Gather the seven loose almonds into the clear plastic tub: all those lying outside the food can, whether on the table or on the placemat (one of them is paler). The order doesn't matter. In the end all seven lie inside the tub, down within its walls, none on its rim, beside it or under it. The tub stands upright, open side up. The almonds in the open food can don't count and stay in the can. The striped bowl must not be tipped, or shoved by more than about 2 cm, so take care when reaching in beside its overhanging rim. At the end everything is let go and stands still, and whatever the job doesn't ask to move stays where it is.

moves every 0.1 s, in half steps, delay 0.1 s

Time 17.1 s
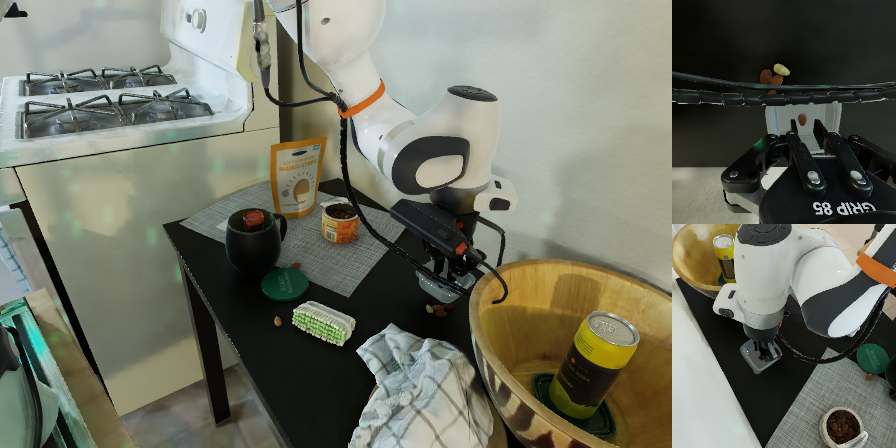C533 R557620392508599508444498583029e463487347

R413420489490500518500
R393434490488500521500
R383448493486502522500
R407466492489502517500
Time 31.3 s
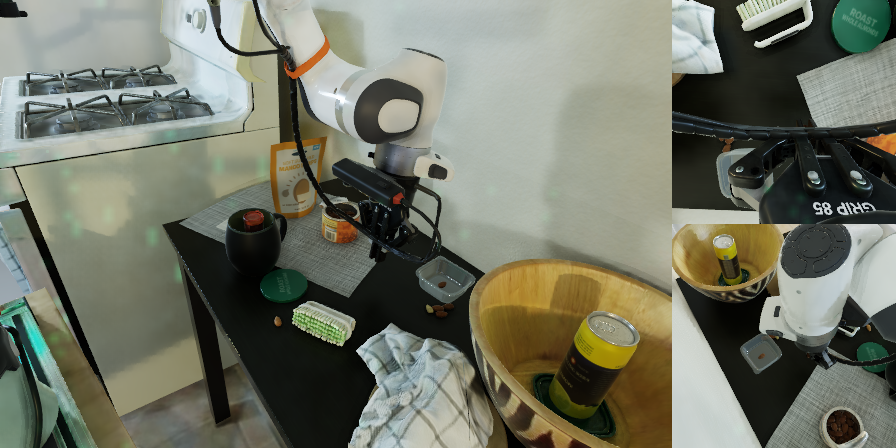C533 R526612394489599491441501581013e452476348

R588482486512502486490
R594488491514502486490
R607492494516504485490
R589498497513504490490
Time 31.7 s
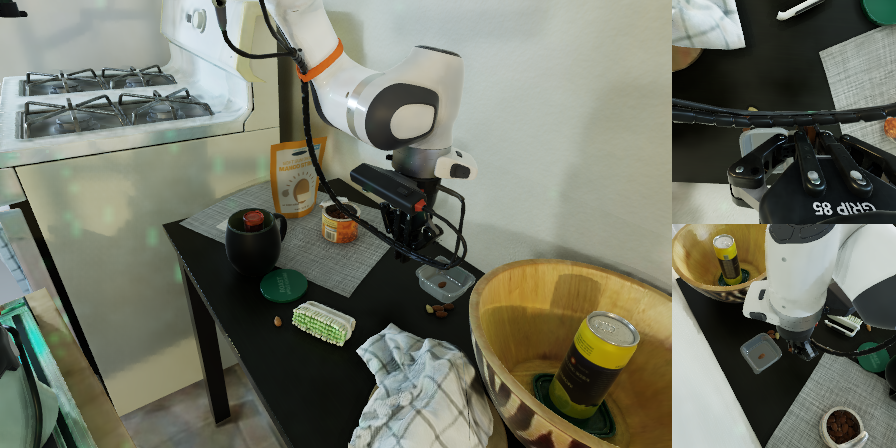C533 R537611392498600497442501581013e454476346

R589512500513504490490
R585522504513502490490
R583528507513502490490
R564522507510502495490
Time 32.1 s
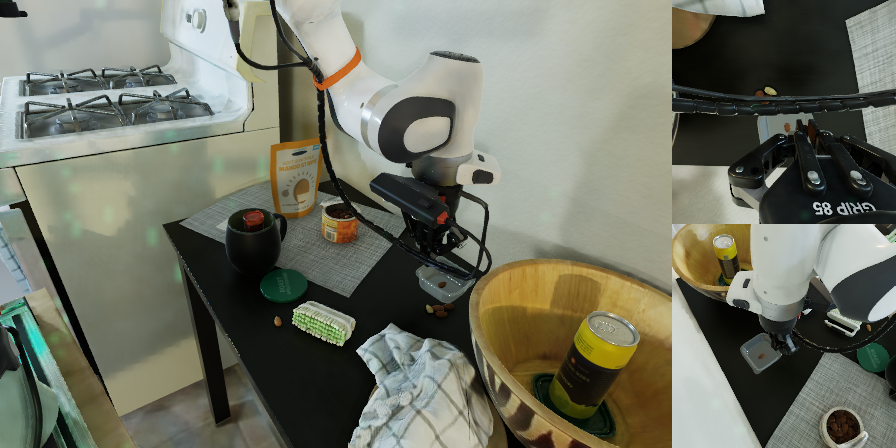C533 R546611391505600502443501582013e457478345

R552526510508502499490
R542528512507500501490
R537528513507500501490
R535528511507500501490
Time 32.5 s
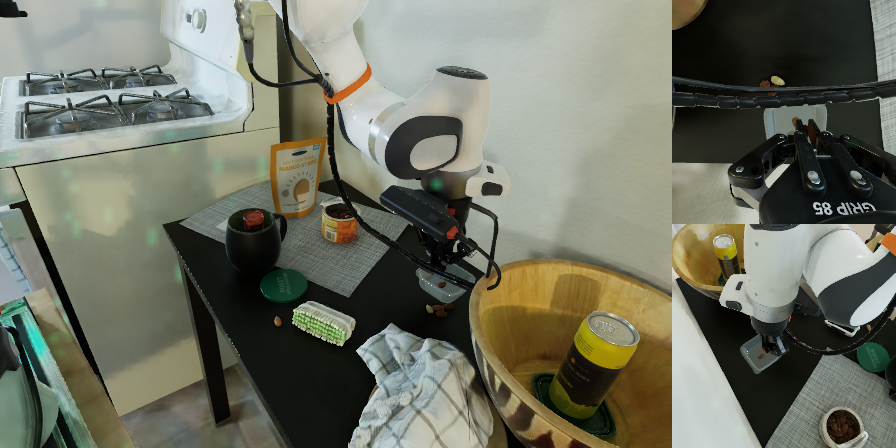C533 R552615391509599506444500583013e460482345

R532522509
R528518508
R526516506
R525518508
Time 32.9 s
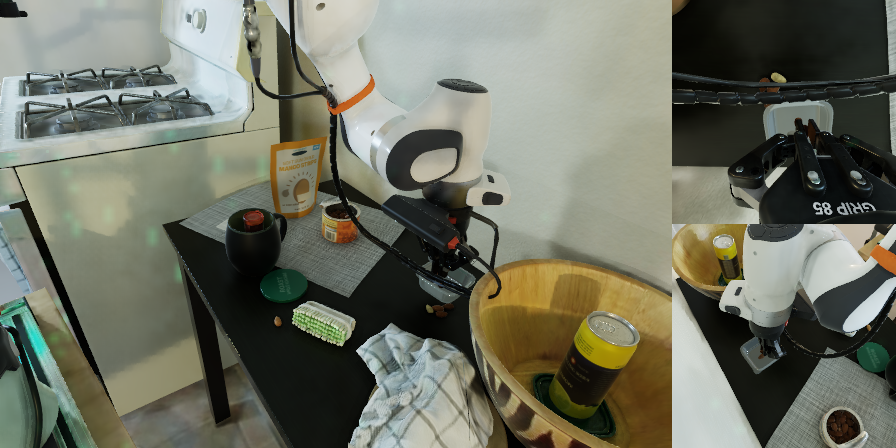C533 R554619391510599507444500583013e462485346

R522518508
R522516508
R522510505
R522506505
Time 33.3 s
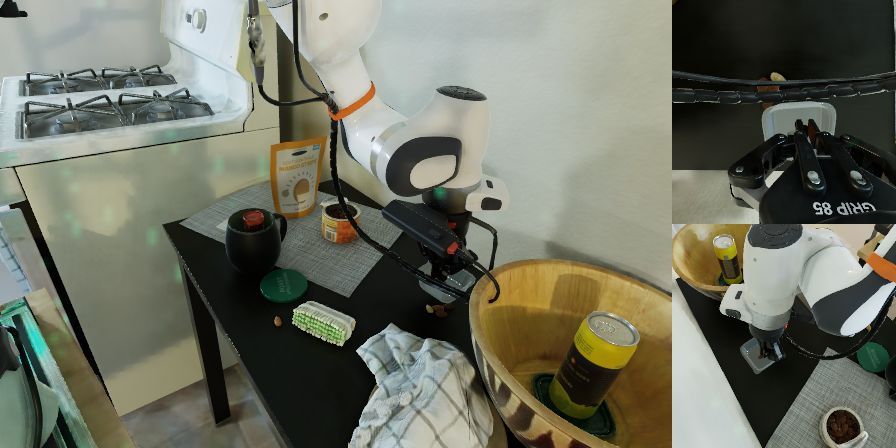C533 R554622391510599507444500583013e463486346

R522502505
R522500505
R520500504
R519500506
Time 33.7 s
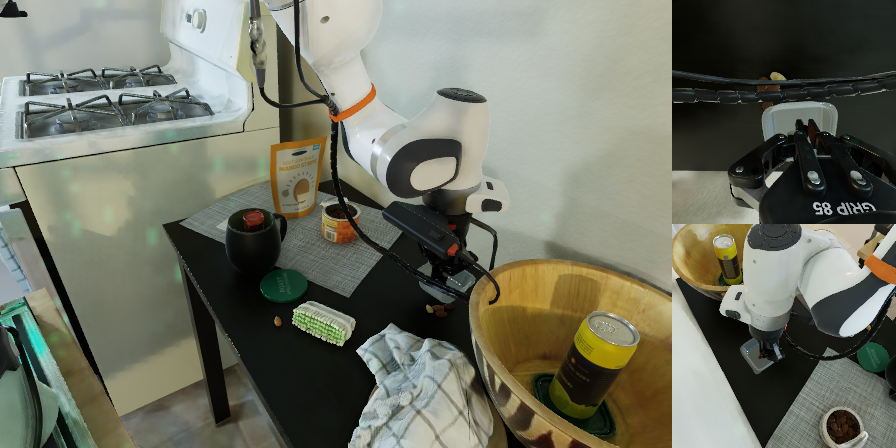C533 R555622392510599507444500583013e464487346

R516500503
R512500502
R510500503
R509500502
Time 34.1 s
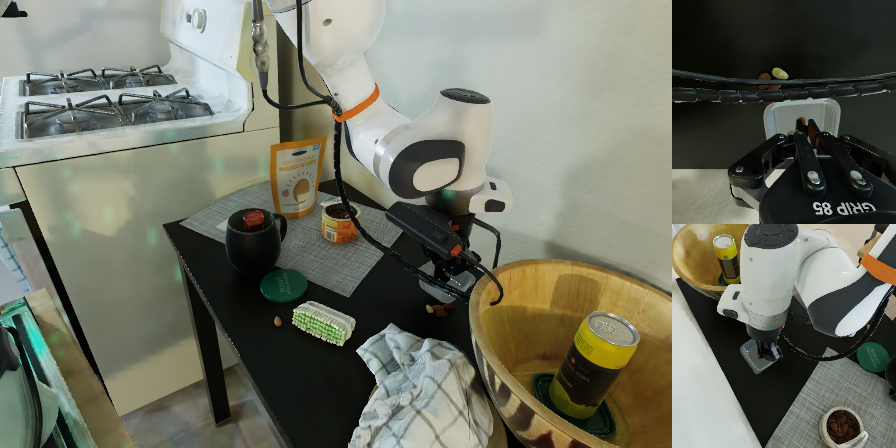C533 R556622392510599508444499583013e464487346

R509500502
R509500502
R509500502
R509500502
R507502501
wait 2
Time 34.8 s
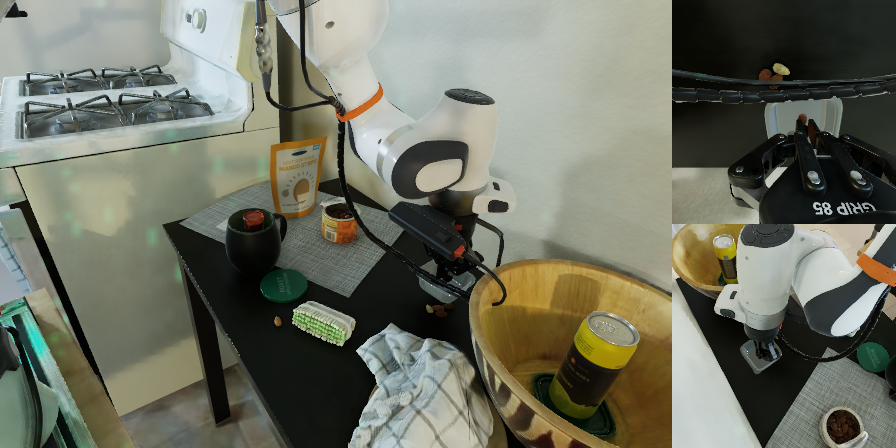C533 R557622392510599509444498583013e465488346

R497500500
R494498500
R494498500
R497498500
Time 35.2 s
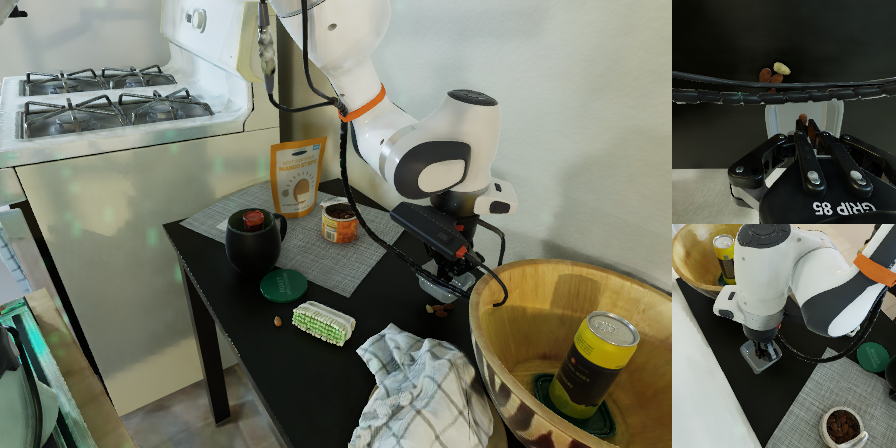C533 R557622392509599509444498583013e465489346

hold
hold
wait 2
R497500497500500500514
R498498499500500500509
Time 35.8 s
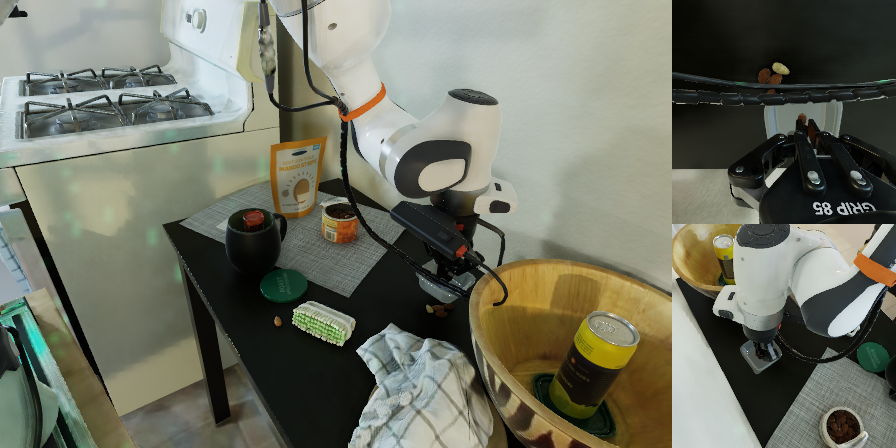C533 R557622392508599509444498583013e465489346

R498498499498500499509
hold
hold
hold
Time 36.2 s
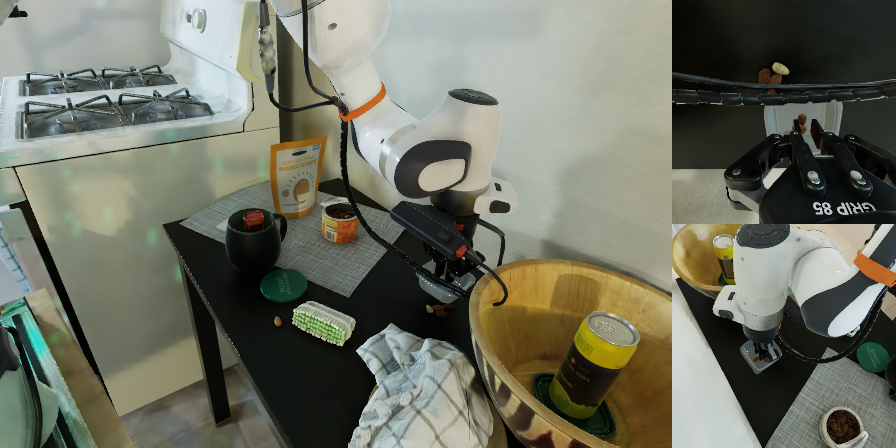C533 R557622392508599509444498583021e465489346

hold
hold
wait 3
R498498496
R498476493498502499520
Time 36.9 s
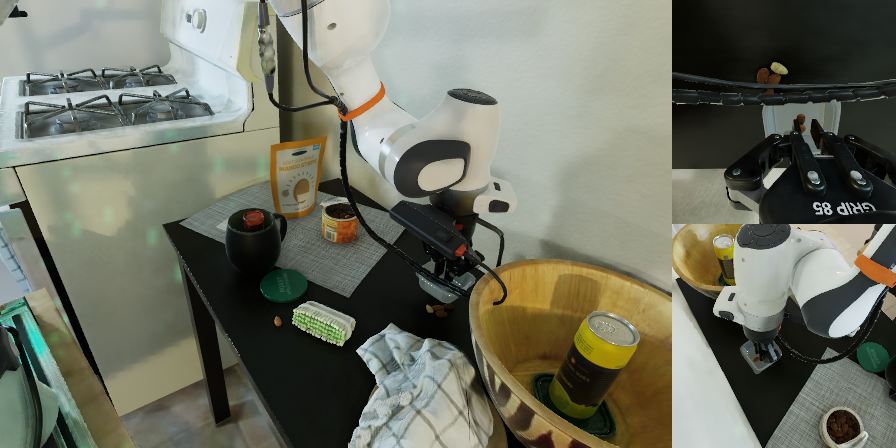C533 R557622393508599509444498583022e465488346

R496456489498502499520
R487424476498508499517
R474402462497514500507
R459406447496524502500
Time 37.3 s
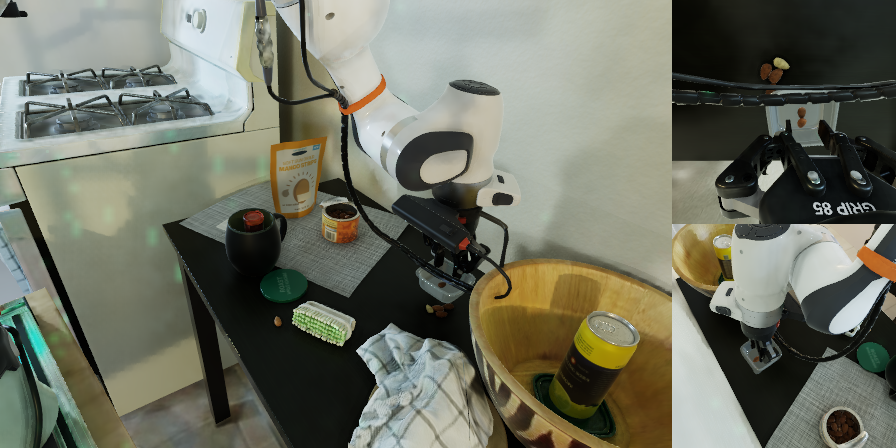C533 R558617392510599509445498583042e464486345

R447420439496530502500
R433454430496536502500
R424484425497540500500
R428508431498538499500
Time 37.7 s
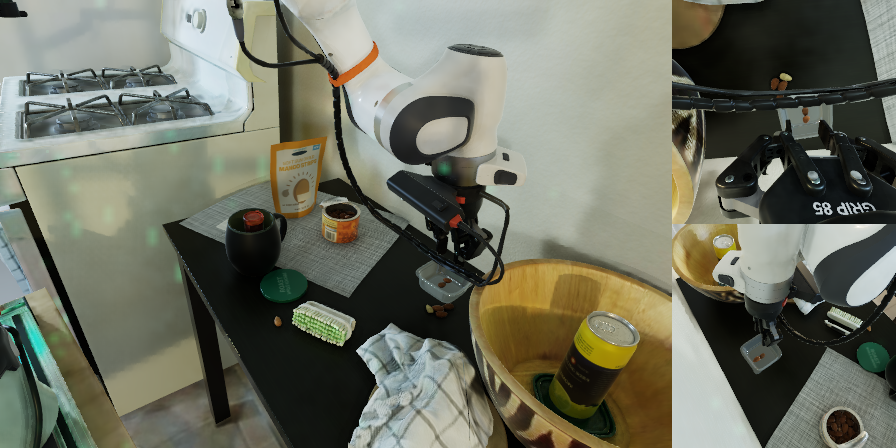C533 R554607385510599506457499590042e457477343

R437518439500536494500
R454538453500528494500
R469552466500522494500
R484560481500514494500
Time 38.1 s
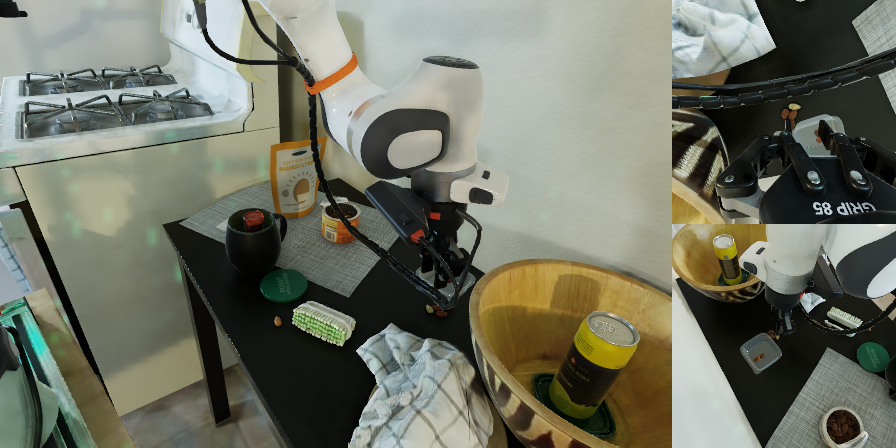C533 R546611377511599503471500596042e454473342

R499562492501508496500
R508556499502506494500
R512552505502504494500
R515544507504504495500
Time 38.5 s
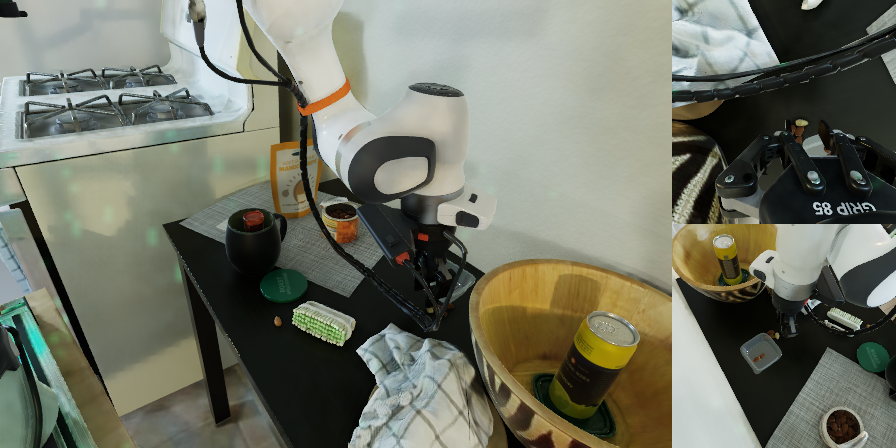C533 R544619374512599502474501597042e455476344

R515536510504504495500
R515530513505504497500
R517528514505504497500
R515522513505504497500
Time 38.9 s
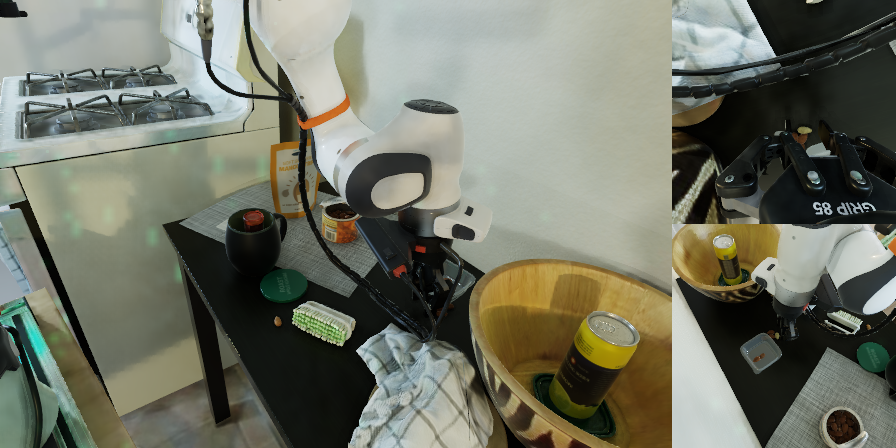C533 R544623374512599501474502597042e457479345

R517522511505504497500
R515520510505504497500
R515520510505504497500
R513518509505504497500
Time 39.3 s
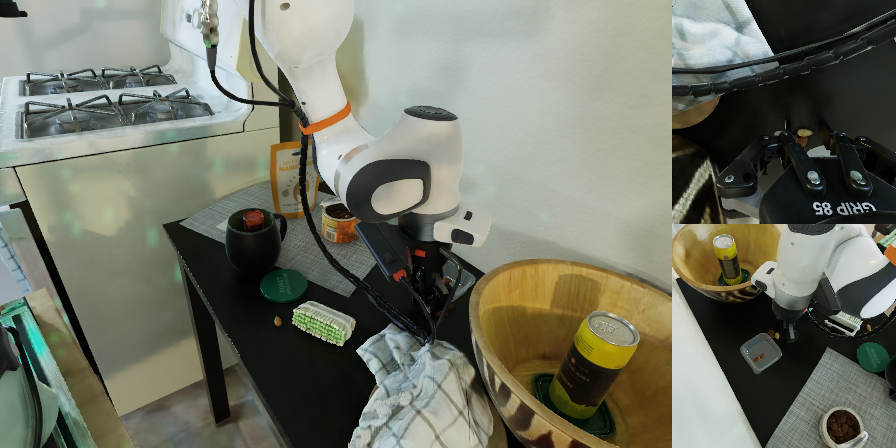C533 R544625374512599501474502597042e458480346

R513518509505504497500
R513516509505504497500
R513514509505504497500
R512512510505504497500
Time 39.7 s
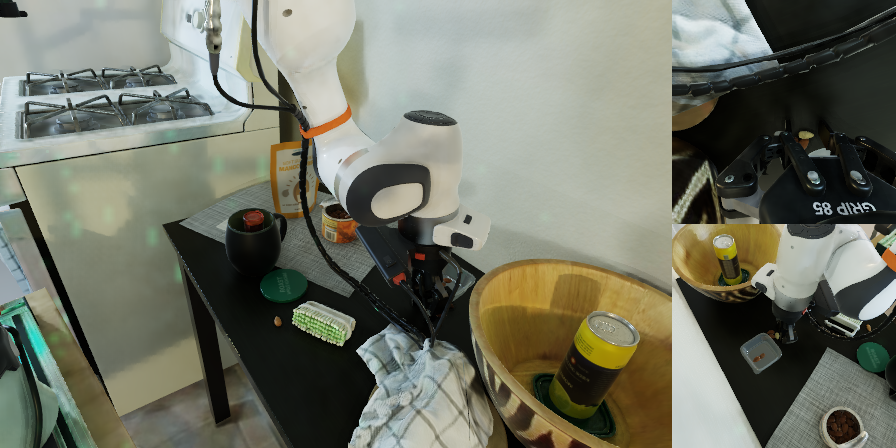C533 R544627374512599501474502597042e459481346

R512510510505504497500
R512510510504504498500
R511510509504504498500
R511510509504504498500
R509510508504504498500
R509510508504504498500
R509510508504504498500
R509510508504504498500
R509510508504504498500
R509510508504504498500
R506510505
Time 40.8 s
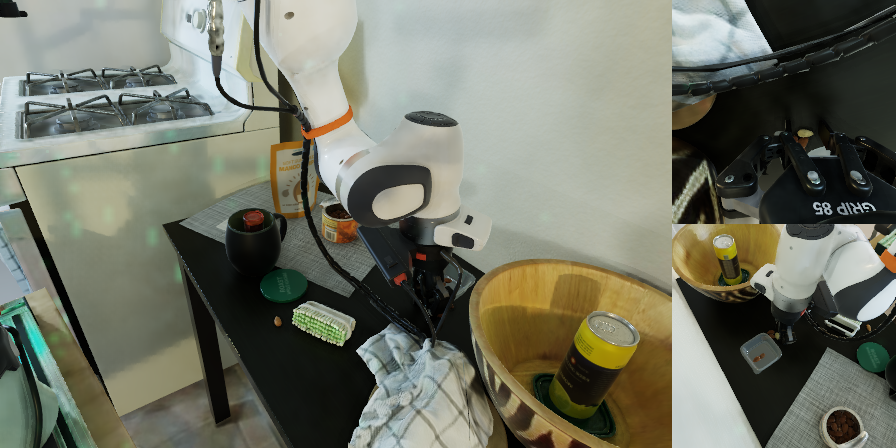C533 R545627375513599502475501597042e460482346

R505508504
R502508501
R502508501
R502508501
R502508501
R502508501
R500508500
R499508502
R499508502
R499508502
R497504500
R497500500
R497500500500500500460
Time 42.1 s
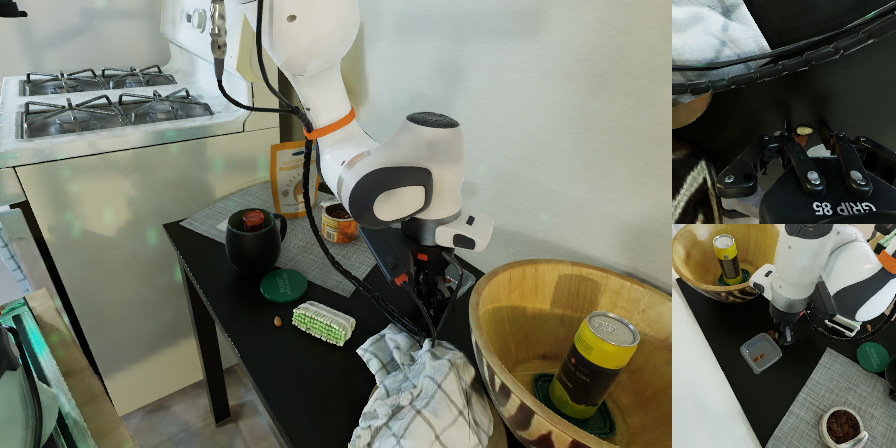C533 R546627375513599503476500597042e460482346

R497500500500500500460
R498500499500500500461
R498502493500500500472
R496502492499500502481
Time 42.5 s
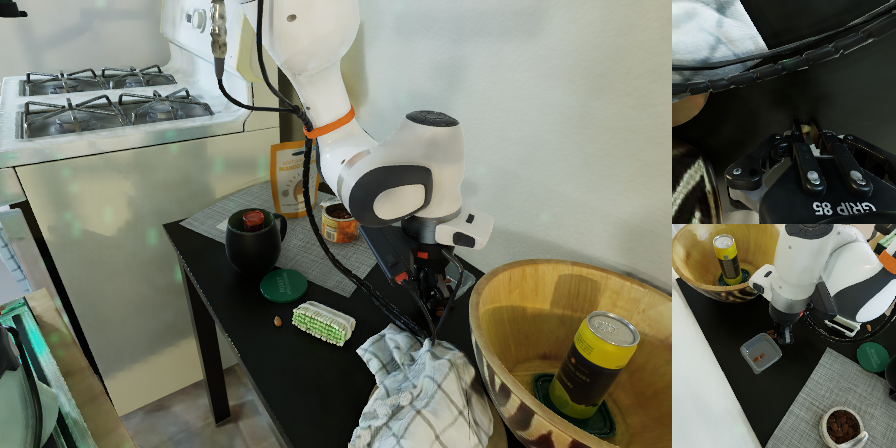C533 R546626376514599503476500597020e460482346

R495502493499500502481
R495502493499500502481
R495502493
R495502493
R495502493
R495502493
R495502493
R495502493
R495502493
R495502493
R495502493
R495502493
R495502493
R495502493
R495502493
R495502493
R495502493
R495502493
R495502493
R494486492
R491468492
R485448490500506503490
R481426489500510503490
R477420493502520504490
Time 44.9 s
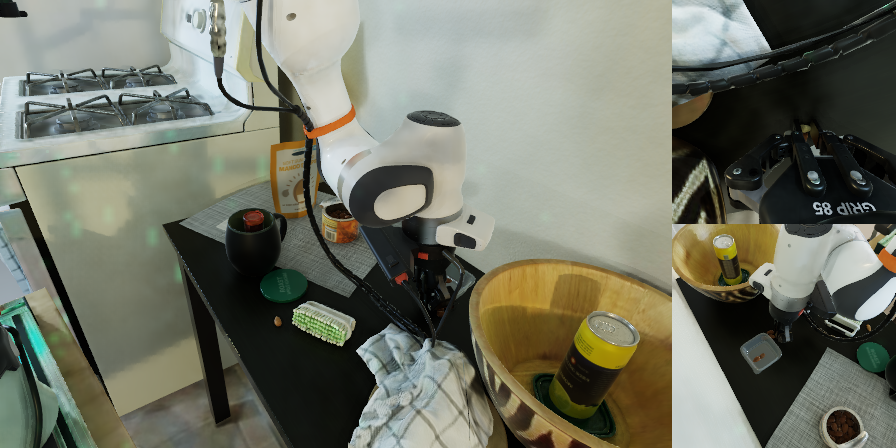C533 R546626375513599503478500598020e460481345

R473418498503530505490
R475428505504538508490
R478440510504544508490
R490448521504548508490
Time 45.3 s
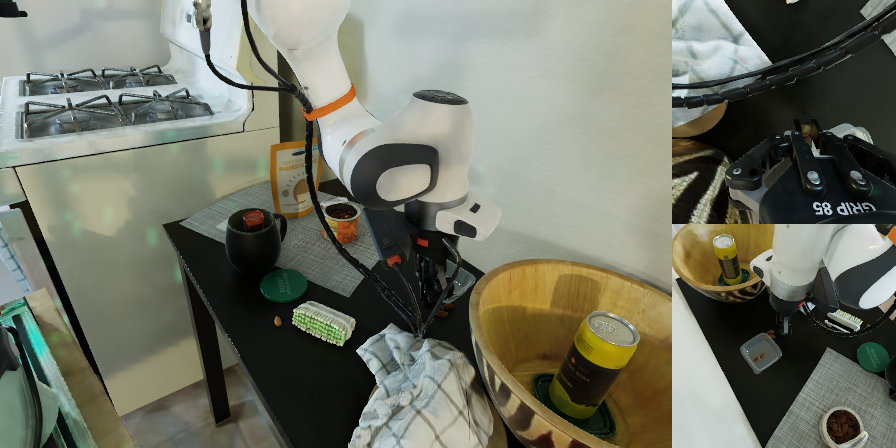C533 R545619373511599502493499600020e456477344

R501454530504550508490
R515458541504552508490
R527458549505552507490
R538464554503552505490
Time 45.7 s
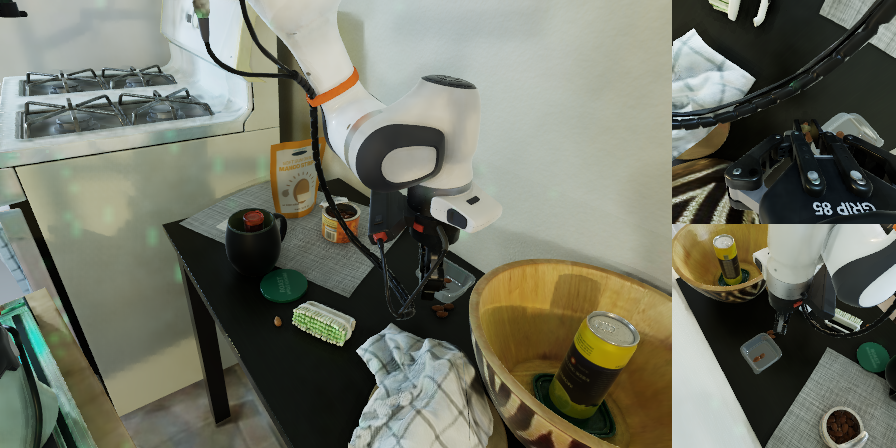C533 R544615375507600501518497598020e454476346

R546472557502552507490
R549480560499552507490
R552484562499552507490
R550490561498548506490
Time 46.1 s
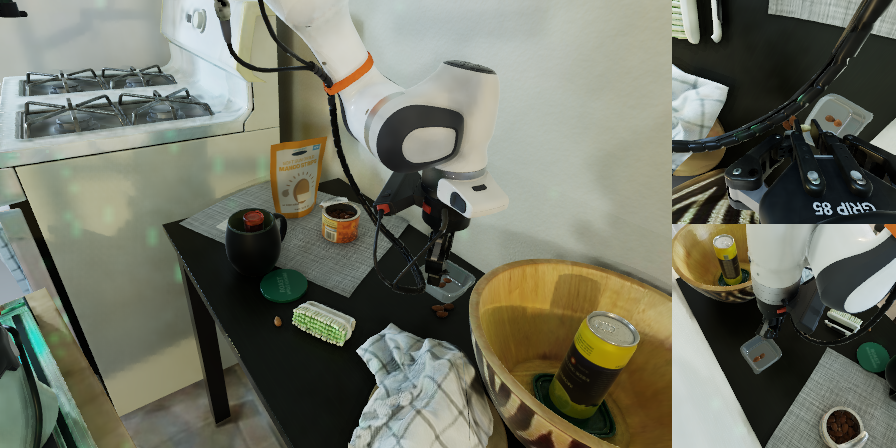C533 R548613381503600501544497590020e455479349

R547492559499544504490
R543502552497536503490
R536510547497532503490
R529516537499522502490
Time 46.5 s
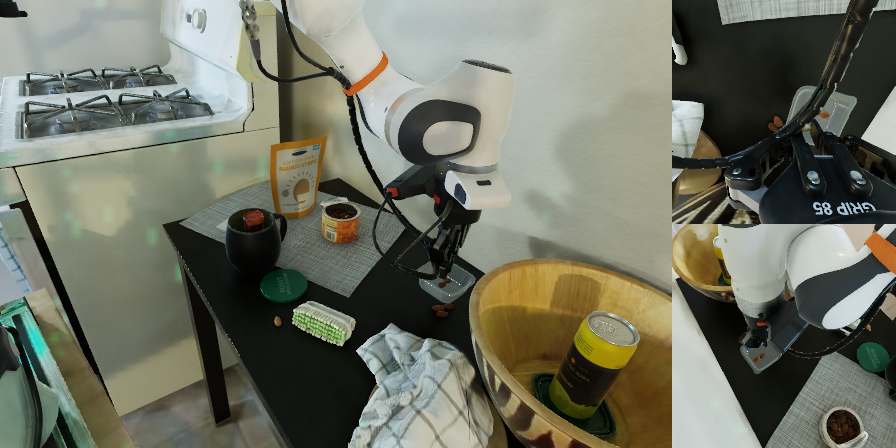C533 R553614387500600501563499578020e458485353

R522518529499514502490
R516516524500508500490
R512510520
R511500518
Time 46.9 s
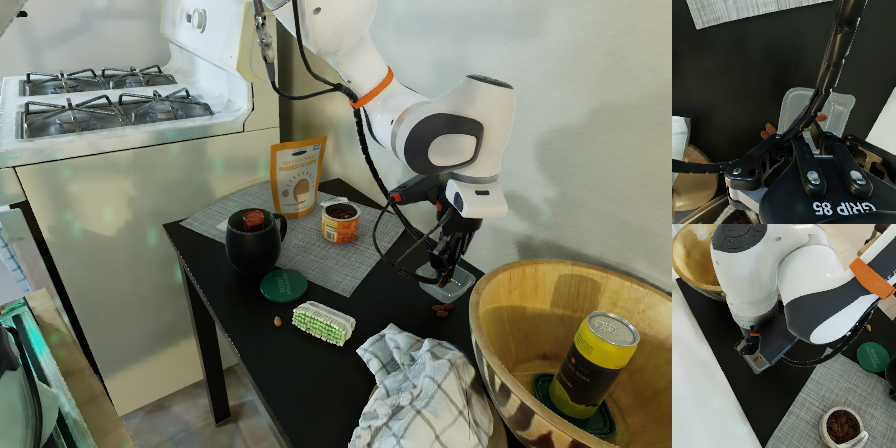C533 R555620389499600500568500573020e460491356

R511496518
R513494519
R513496519
R511498518
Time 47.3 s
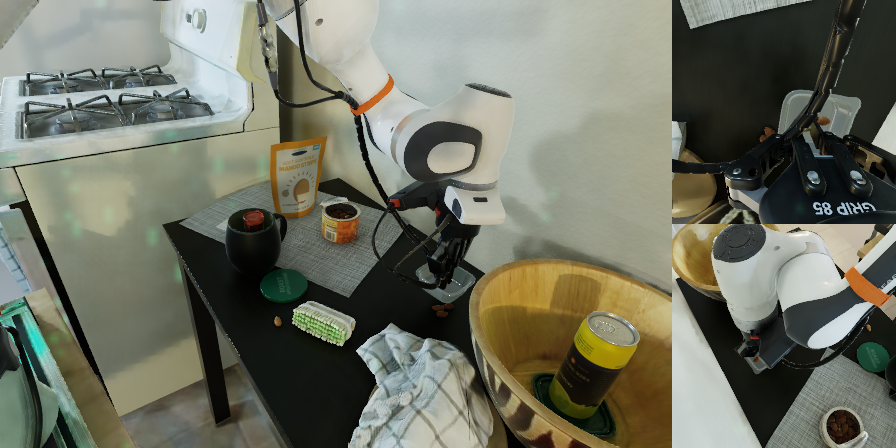C533 R555622389499600499569501573020e461493357

R511494518
R513488519
R514484520
R514482520
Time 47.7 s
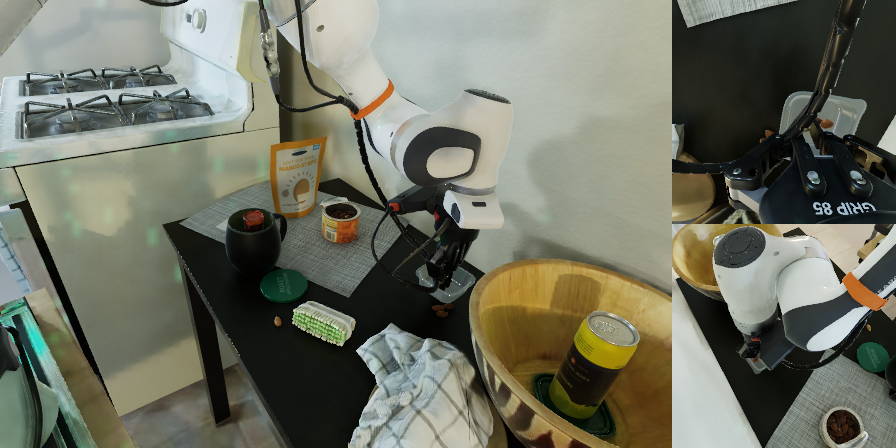C533 R555624389498600499569502572020e461494357

R513482519
R513482519
R513482519
R513482519
R513482519
R513482519
R511484518
R507488511
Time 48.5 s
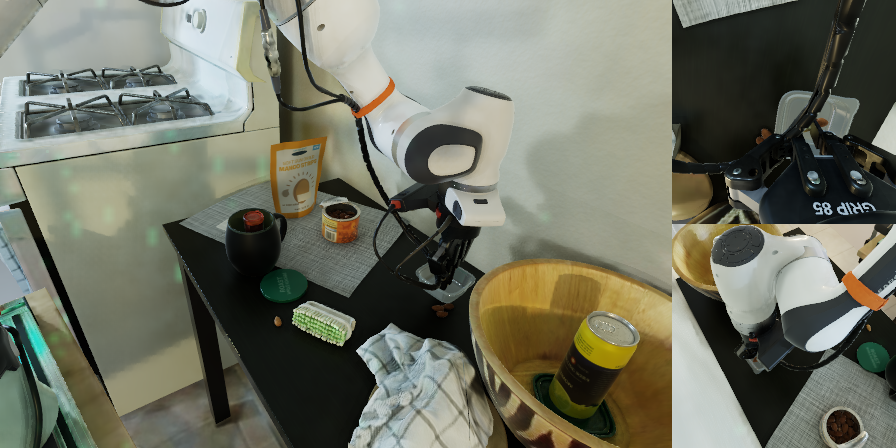C533 R556623390499600500569501572020e461494357

R500494506
R497498503
R496498502
R496498502
R496498502
R496498502
R496498502
R496498502
R496498502
hold
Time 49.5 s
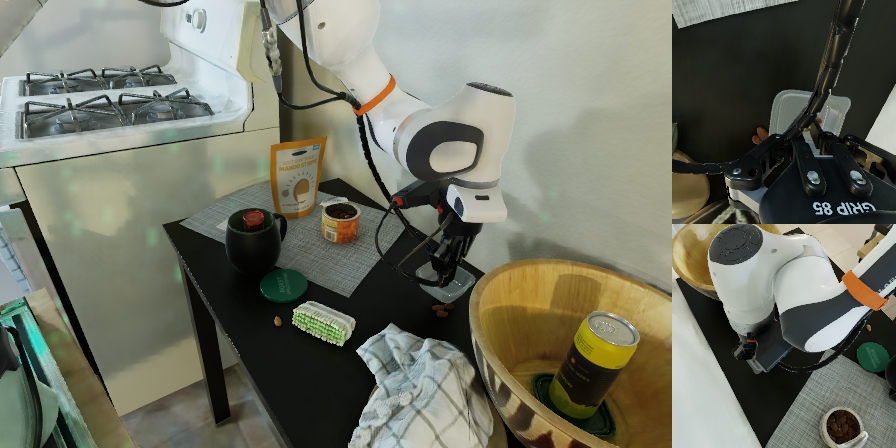C533 R557622391500600501569500572020e461494357

hold
hold
hold
hold
R500498497499500502514
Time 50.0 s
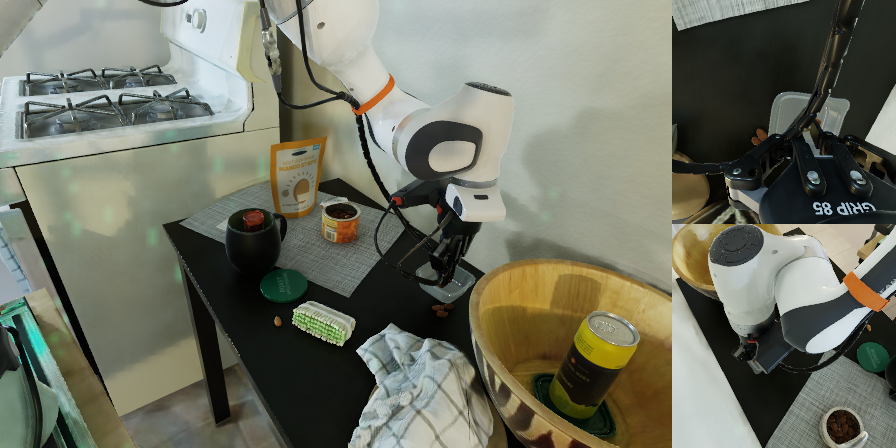C533 R557622391500600500569500572020e461494357

R500498497499500502509
R498500499499500502509
hold
hold
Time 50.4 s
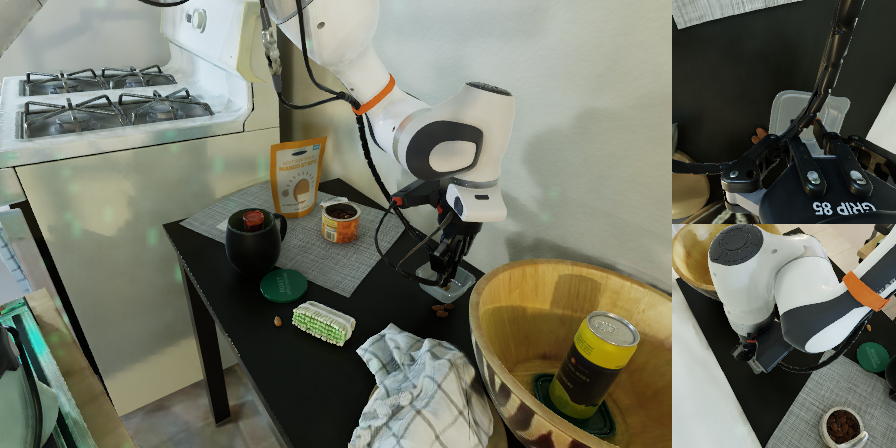C533 R557622391500600500569500572028e461494357

hold
hold
hold
hold
hold
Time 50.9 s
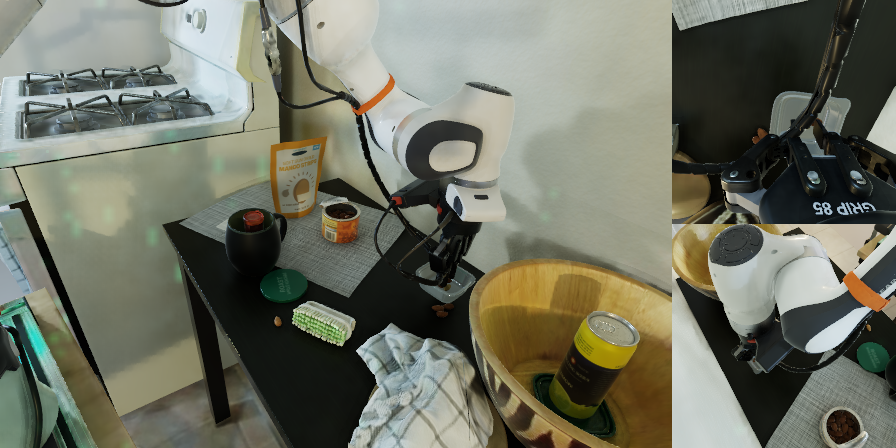C533 R557622391500600500569500572028e461494357

hold
R500478500500500500508
R496456499500500500508
R474438494498498499507
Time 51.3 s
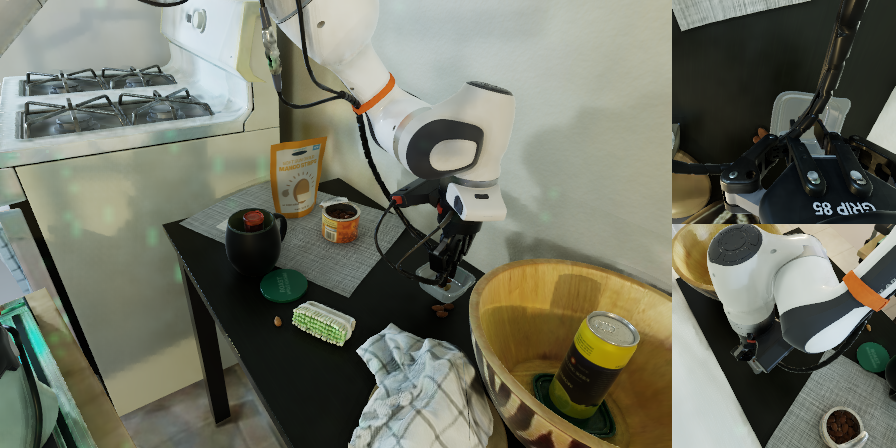C533 R557621391499600500569500572034e461493357

R448424487498494499500
R419430478498492499500
R395442469497490500500
R383454461497490500500
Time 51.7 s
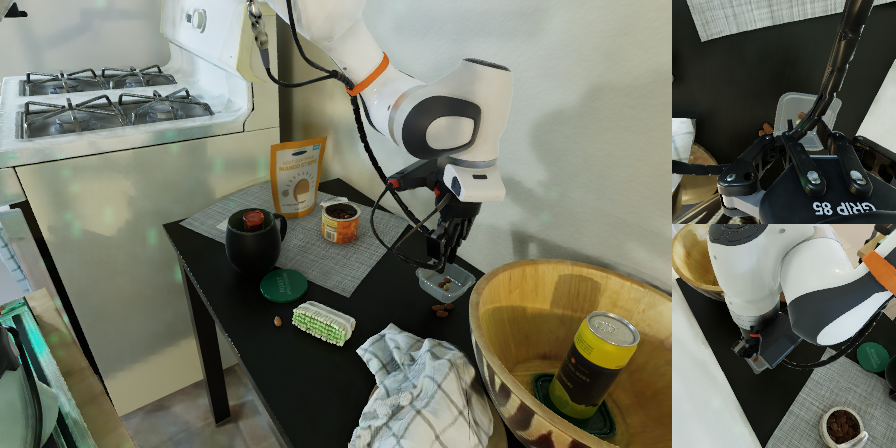C533 R553613391500600500568500573037e456487357

R406468465497490497500
R409476462500490494500
R407482461498490493500
R399484459499488492500
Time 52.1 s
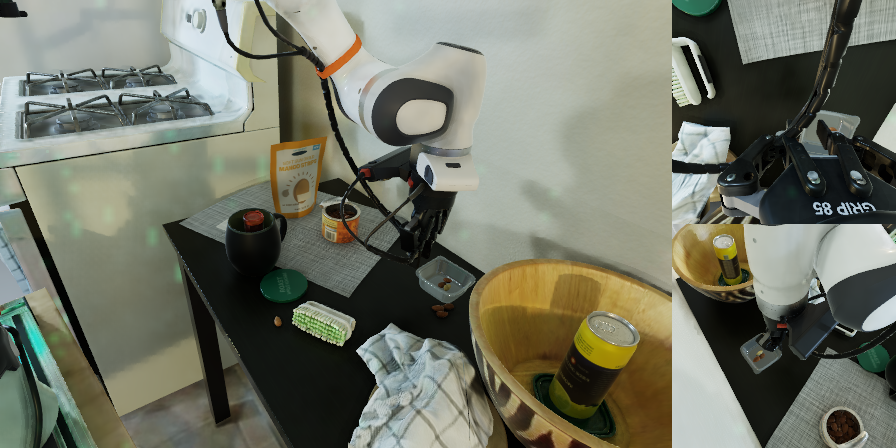C533 R540609388498600498566503575037e449477354

R415486464499490492500
R411486466501490493500
R409486465501490493500
R402488461501490493500
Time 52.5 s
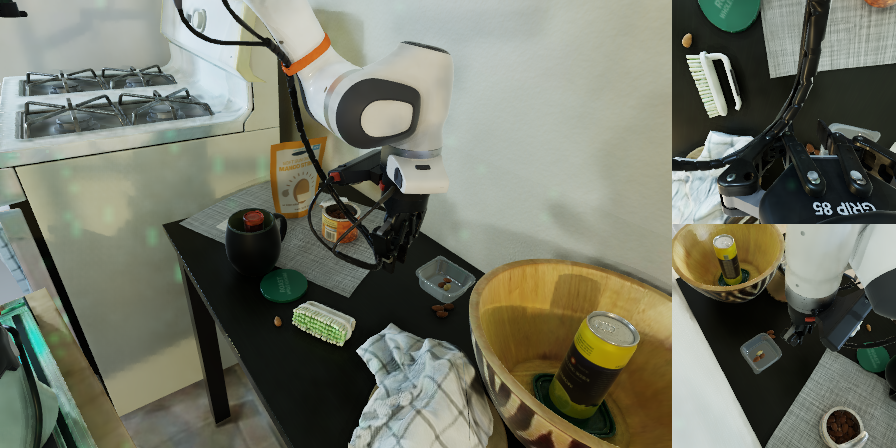C533 R528609384499600497564503577037e443471351

R418488467502490491500
R414488469502490491500
R411488469502490491500
R403490465501488490500
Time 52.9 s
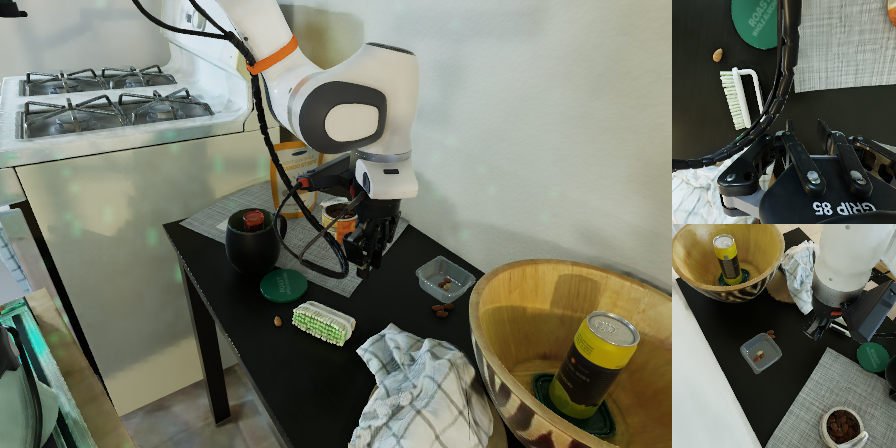C533 R517609379499600496561503579037e437465347

R418490473502490491500
R415490473502490491500
R413490473505490491500
R405492470505488491500
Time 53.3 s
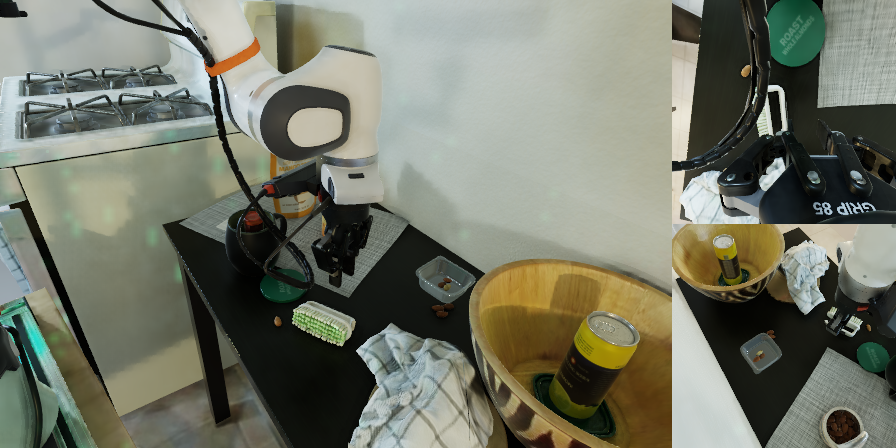C533 R505610375501600495559504581037e432461342

R420490477505490491500
R416494476506490492500
R414496477506490492500
R414498477506488492500
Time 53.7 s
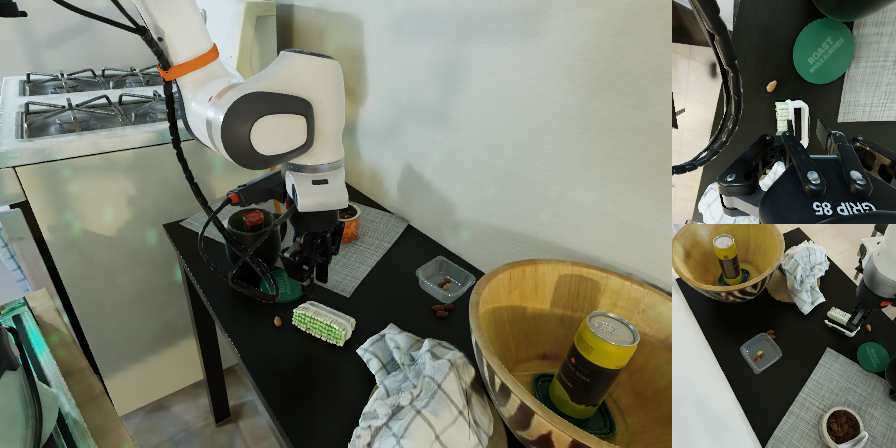C533 R494611371502600494557504582037e428458338

R417510480506488492500
R422520484508490494500
R444516492508492494500
R466526497507492495500
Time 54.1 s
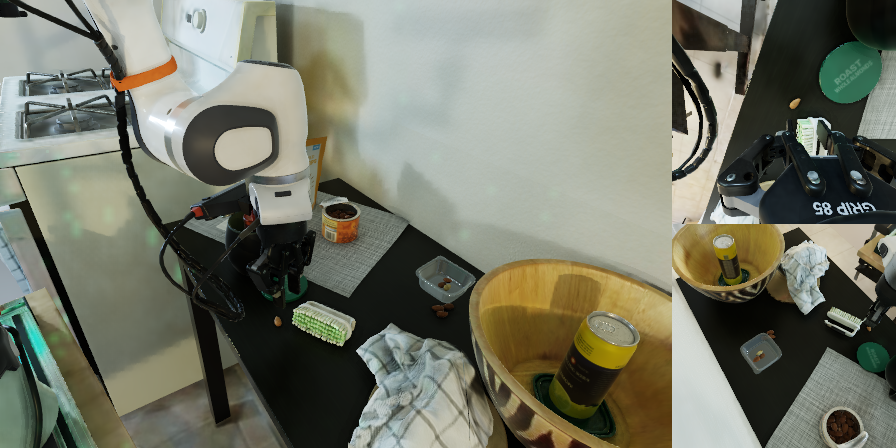C533 R483614366504600493554504584037e426456335

R483532504507494495500
R494538508507494495500
R498542506505494497500
R503540503504492495500
